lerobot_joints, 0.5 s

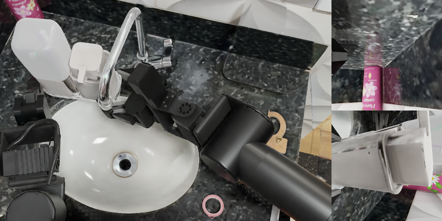R joints -48 -15 79 -80 -46 13 7, 450 207 35, 29 88 -38, 95 -31 2, 70. L joints 20 24 -17 -120 96 -49 31, 421 366 35, 83 41 -38, 38 9 92, 0. Camera 164 13 750, 35 9 -93, 26 -97 0
{"right_j1.pos": -48.5, "right_j2.pos": -14.6, "right_j3.pos": 79.4, "right_j4.pos": -80.3, "right_j5.pos": -45.6, "right_j6.pos": 13.3, "right_j7.pos": 7.4, "right_grip.pos": 65, "left_j1.pos": 19.8, "left_j2.pos": 24.3, "left_j3.pos": -16.6, "left_j4.pos": -120.3, "left_j5.pos": 96.0, "left_j6.pos": -48.8, "left_j7.pos": 30.9, "left_grip.pos": 0}

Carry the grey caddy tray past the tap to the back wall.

{"right_j1.pos": -45.9, "right_j2.pos": -25.5, "right_j3.pos": 79.5, "right_j4.pos": -92.2, "right_j5.pos": -46.4, "right_j6.pos": 11.1, "right_j7.pos": 7.0, "right_grip.pos": 29, "left_j1.pos": 20.7, "left_j2.pos": 23.7, "left_j3.pos": -24.4, "left_j4.pos": -122.6, "left_j5.pos": 92.6, "left_j6.pos": -45.2, "left_j7.pos": 30.5, "left_grip.pos": 0}
